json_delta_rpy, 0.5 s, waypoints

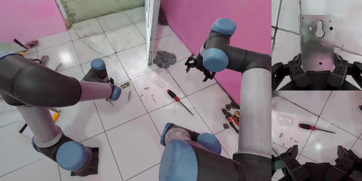R 332 -307 314, -1 2 -100, -68 -74 -1, 85. L 445 204 18, -1 0 -100, 64 -77 -1, 65. Camera -122 30 956, 51 -3 -86, -6 -100 0

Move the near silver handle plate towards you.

{"right": {"position": {"x": 0.0, "y": 0.0, "z": -0.1}}, "left": {"position": {"x": -0.1, "y": -0.2, "z": 1.8}, "rotation": {"roll": 0.0, "pitch": -0.3, "yaw": 0.0}, "grip": 0.99}}
